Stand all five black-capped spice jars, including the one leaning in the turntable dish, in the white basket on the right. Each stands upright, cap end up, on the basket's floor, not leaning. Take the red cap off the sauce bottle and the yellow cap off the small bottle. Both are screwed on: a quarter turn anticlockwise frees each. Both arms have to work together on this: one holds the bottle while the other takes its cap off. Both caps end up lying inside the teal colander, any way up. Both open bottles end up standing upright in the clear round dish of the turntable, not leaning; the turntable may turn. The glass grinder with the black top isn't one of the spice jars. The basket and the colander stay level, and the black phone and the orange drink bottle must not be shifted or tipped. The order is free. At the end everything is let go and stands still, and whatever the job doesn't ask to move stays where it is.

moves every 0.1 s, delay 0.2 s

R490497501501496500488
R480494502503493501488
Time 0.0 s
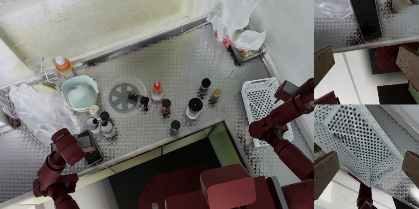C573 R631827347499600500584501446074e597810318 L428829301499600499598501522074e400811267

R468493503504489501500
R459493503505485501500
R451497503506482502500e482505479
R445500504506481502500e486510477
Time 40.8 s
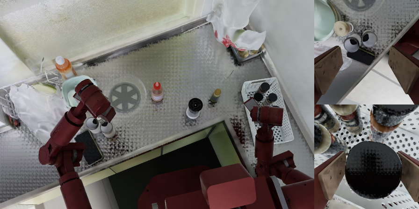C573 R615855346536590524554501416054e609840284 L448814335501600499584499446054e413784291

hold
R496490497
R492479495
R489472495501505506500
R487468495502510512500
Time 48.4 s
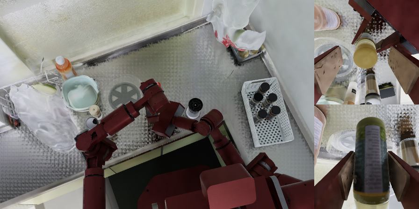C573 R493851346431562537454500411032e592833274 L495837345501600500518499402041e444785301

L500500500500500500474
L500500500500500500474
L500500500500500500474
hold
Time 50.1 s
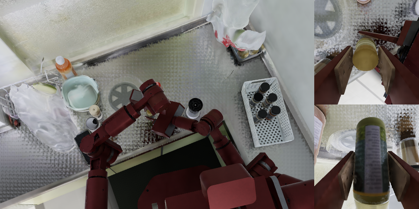C573 R493851346430562536454500411032e592833274 L495837346501600501598500480027e446790300

L501498500499460500490
L500498500499468500490
L500499500500483500490
hold
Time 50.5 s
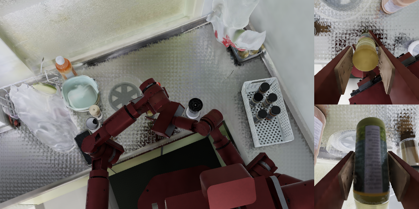C573 R493851346431562537454500411032e592833274 L494836346500600500589500546027e447790300

hold
hold
L500495500
L500489500
L497481501
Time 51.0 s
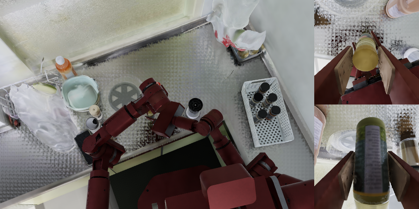C573 R493851346430562536454500411032e592833274 L494836346500600500584500554027e448790300

Re505503506 L495476502
Re506503507 L479480509502500501490
L463486516504500502490e473485501
R492499503500499500490 L451499520504499502490e466492497
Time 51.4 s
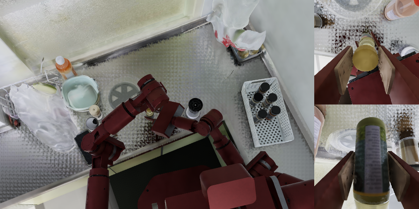C573 R492850346430562536454500411032e592833275 L492828346500600501585500553027e446786301

R484499507 L446510522503499502490
R475499512500498500490 L445515522503498502490
R469497516500497501490 L445515522504498503490
R464496520501497501490 L443514521504499503490
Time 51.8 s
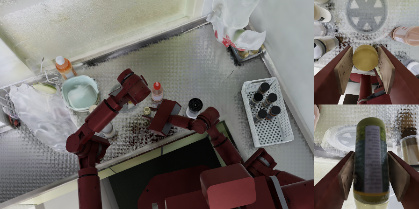C573 R488851348430562535455500411032e591831280 L472828355497600506585499553027e434784300

R461496522501497500490 L445512520503499502490
R473507517 L443510521503498502490
R488522511500499499490 L444508521503499502490
R496522506 L442510520504499502490
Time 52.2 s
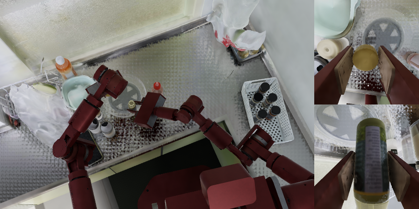C573 R472850355428561532459500409032e587822297 L448834364493599511584500554027e423785296

R501516505 L443512519504498502490
R502514503 L454526516503499502490
R502511503 L463537513503499502490
R503506504 L479540507
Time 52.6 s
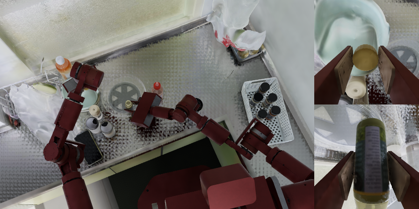C573 R469858356428561531461501408032e587819302 L423840373490598516583499555027e417785293

R503502504 L492539502
R502501504 L498537500
R502501503 L500534500
R503501503 L501526499
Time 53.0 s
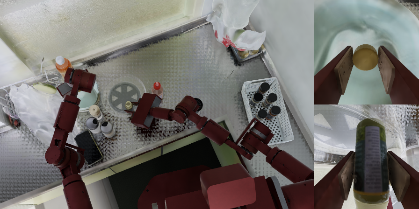C573 R469860356428561531461501408032e587819302 L415856376488598518583499556027e417790292

R502502502 L501518500
L500509500
L500502500
hold
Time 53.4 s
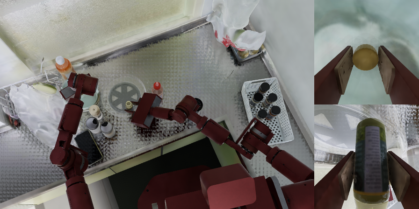C573 R469860356428562532461501408032e587819302 L415865376488598518583499556027e420794291

hold
R500500500500500500517 L500500500501500501518
R500500500500500500517 L500500500501500501518
R500500501500500500509 L500501499500500500509
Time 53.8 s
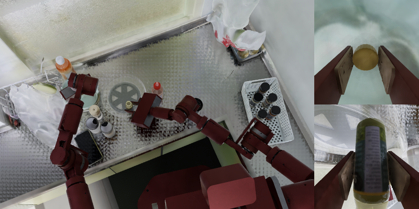C573 R469860356428562532461501408035e587819302 L415866376488598519583499556031e420794291

hold
hold
hold
R508493496 L500490500
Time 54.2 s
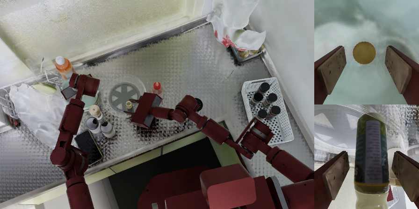C573 R469860356428561532460501408049e587819302 L416866376488597519583500556045e420795291

R516486493 L500480500
R524478491500499500500 L500469500
R529470490500498501500e512520481 L500461500
R538466493500495501525e512519480 L504454494498510500509
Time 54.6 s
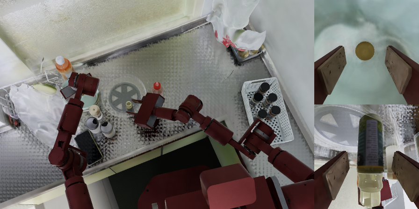C573 R474855354427561531461501408049e591823302 L416861376487597519583500556045e418793291

R544467495499493501525 L508451486496520500509
R551473506500493501506 L517457475495524500500
R553482514500493502500 L525467466495525500500
R547487527500492502500e524502516 L529474463495526500500
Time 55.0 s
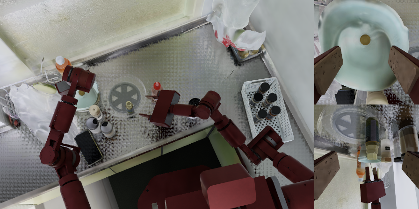C573 R490840352424560525469501405074e599829299 L419841371491598517593502538054e413786291

R540491539500493501500e517493522 L532478462495526500500
R528504536499494501500 L533477463495525500500
R517517531500494502500 L534474464495526500500
R506519518500497501500 L534472469495525500500
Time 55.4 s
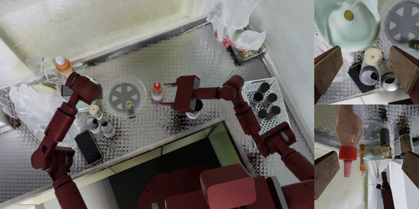C573 R509836364421558517480501402074e609830307 L432830355497599511600503499054e407784288

R500517508500498501500 L534470471495525500500
R499509502 L523477476496521500500
R500503500 L514482481496518500500
L505489487497512500500
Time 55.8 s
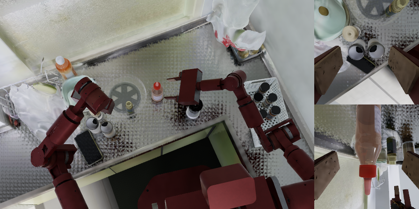C573 R512844371419557512486501401074e612829310 L446819342500600504593502462054e408780289

L500493490499509500500
L499497495499505500500
hold
hold
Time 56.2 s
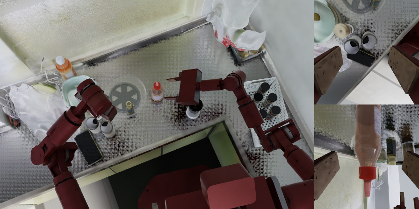C573 R512844371419557512486501401074e612829310 L449814336500600500584500446054e409778290

hold
hold
R494505502
R487511504
R483514505
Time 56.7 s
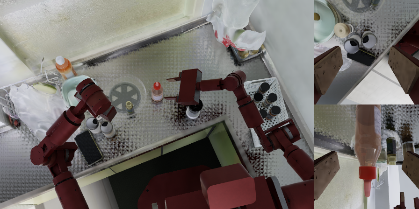C573 R512845371419557512485500401074e612829310 L448814336500600499584499446054e409778290

R480516504
R480516503
R481515502
R486511501
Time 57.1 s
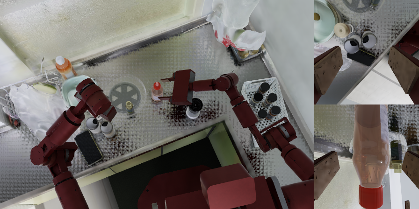C573 R505851373419557512485500401074e608827310 L448814336500600499584499446054e409778290

R490508501
R495504501500500500460
R499500500500500500460
R500500500500500500460
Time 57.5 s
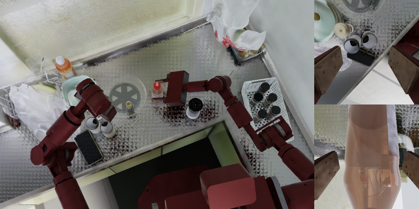C573 R499856374419557512485500401062e604825310 L448814336500600499584499446054e409778290

R500500500500500500460
R500500500500500500460
hold
hold
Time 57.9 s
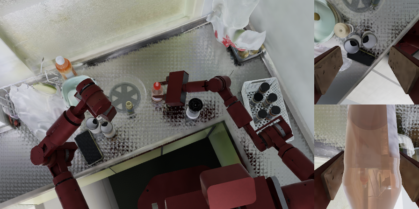C573 R499856374419557512485500401051e604825311 L448814336500600499584499446054e409777291

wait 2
R500489500 L506491500500505500500
R500478500 L512482500500510500500
R498471490500502500490 L528487502501515500500
R496468480500503500490 L542495503501519500500
R495480464501504500490 L552498504500523500500
R495496450500506499490 L557498506500525500500
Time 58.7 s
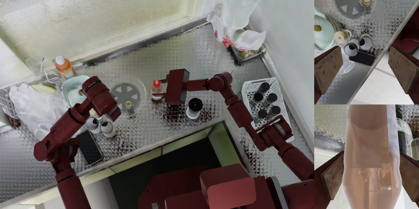C573 R499845371419557514483500401051e604825309 L456809336500600500573500432054e415774294

R494500450500505500490 L559496509500525500500
R494497460501504500490 L556493510500524500500
R491500473 L548499512500521500500
R488502483500502500490 L539507514500517500500
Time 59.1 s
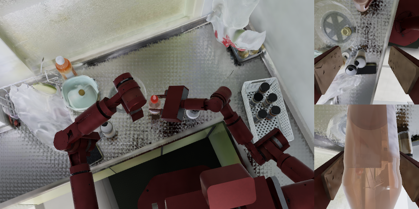C573 R496842352420557520475500403051e603833298 L480808339500600499543499410054e431770301

R493502492 L526510512500512500500
R499501498 L515509508500508500500
L508505504500504500500
L502501501
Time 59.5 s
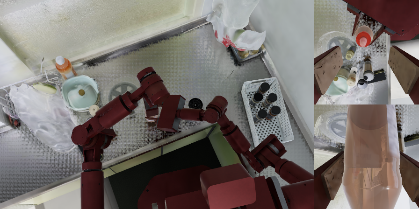C573 R493842346421557522473500404051e601834292 L495810344500600499520499402054e444767304

hold
hold
L499508500
L498516501
L498523501
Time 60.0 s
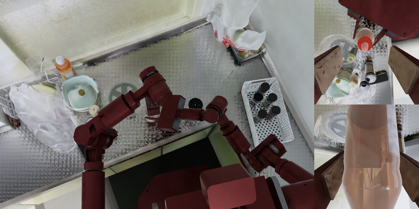C573 R493842346421557522473500404051e601834292 L496811345500600499518499402054e446767304

L498527500
L499527500
L500526500
L500519499
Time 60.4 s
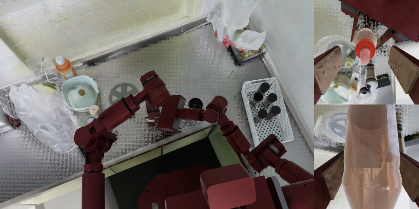C573 R493842346421557522473500404051e601834292 L496821345500600500518499402054e444773304

L500514499e496503499
L500507500500500500460e497498500
L500502500500500500460
L500500500500500500470
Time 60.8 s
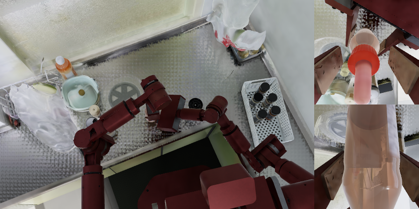C573 R493842346421557522473501404051e601834292 L496829345500600499518499402042e443777303

L500500500500500500470
L500500500500500500470
hold
hold
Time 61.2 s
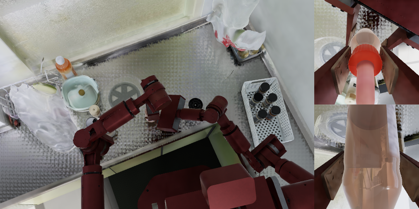C573 R493842346421557522474501404051e601834292 L496829345500600499518499402031e443777303

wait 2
L500500500500490500490
L500500500500480500490
L500500500500468500490
L500500500500458500490
L500500500500453500490
L500499500500451500490
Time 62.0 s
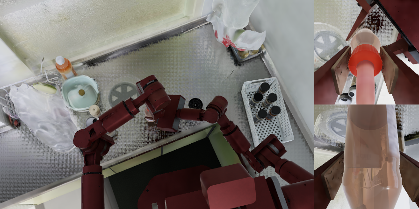C573 R493842346421557522473500404051e601834292 L496829346501600500555500416031e443778303

L500498500500450500490
L500498500500449500490
L500498500500451500490
L500498500500452500490
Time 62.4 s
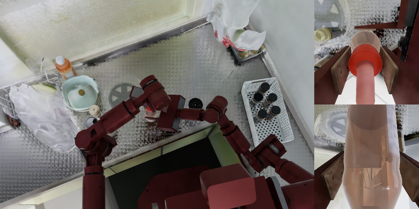C573 R493842346421557522473500404051e601834292 L495828346501600500598500480031e444780302

L500498500500460500490
L500498500500468500490e499496501
L500499500500483500490e498495501
hold
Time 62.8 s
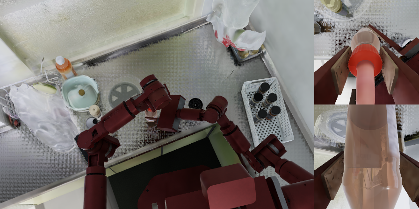C573 R493842346421557522473500404051e601834292 L495828346500600501589500546031e445781302

hold
hold
L500495500
L500490500
L498483501
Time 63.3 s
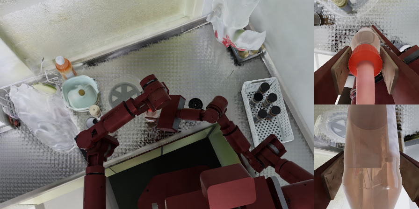C573 R493842346421557522473500404051e601834292 L495827346500600500584500554031e445780303

L496477502
L479483508502500501490
Re504500505 L463490513503500502490
R494499508e499495510 L452505516503499503490
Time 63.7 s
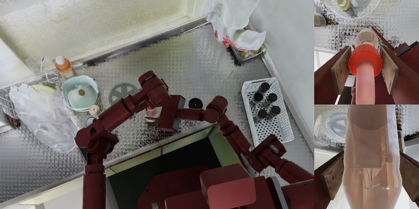C573 R493842346421557522473500404051e601834292 L493820347500600501585499553031e444776303

R489499517500501500490 L449518518503499502490
R483499528500504500490 L446521518503498502490
R478497536500505500490 L446521517504498503490
R473496543500505500490 L446520516504499503490
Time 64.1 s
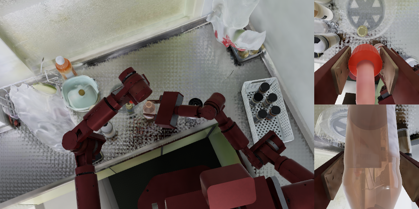C573 R490843351422557523471500404051e599831296 L474823354497600506584500554031e432777301

R470495549501505501490 L444519515503499502490
R475502541501505501490 L444517514503498502490
R482515531500504500490 L445515514503498502490
R490516517 L445517513504499502490
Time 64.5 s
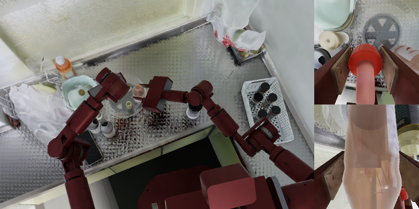C573 R479843370424557530464501407051e590819305 L451831361493599511584500554031e420781295

R499519505 L445521512504499503490
R501515501 L457532509503499503490
R501512501 L469541507503498502490
R500506501 L483542502
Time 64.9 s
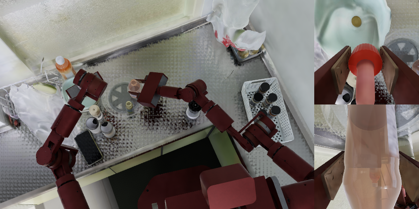C573 R475850376424557532462501407051e587813308 L427839366489598517583500555031e411785290

R500501501 L494538500
R501499502 L499535500
R501499502 L500533499
R501500502 L500525499
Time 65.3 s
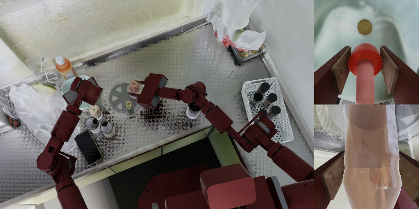C573 R475852375424557532462501407051e587813308 L421856368488597519582499557031e410792286

R501500502 L500518499
L500509500
L500502500
hold
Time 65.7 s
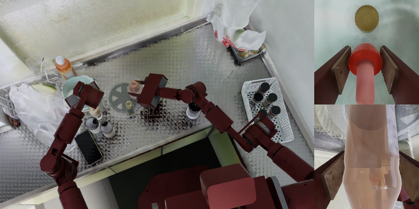C573 R475852375424557532462501407051e587813308 L421866367488597519582500557031e411797285

hold
R500500500499500500517 L500500500500500500514
R500500500499500500517 L500500500500500500514
R500499500500500500509 L500500500500500500508
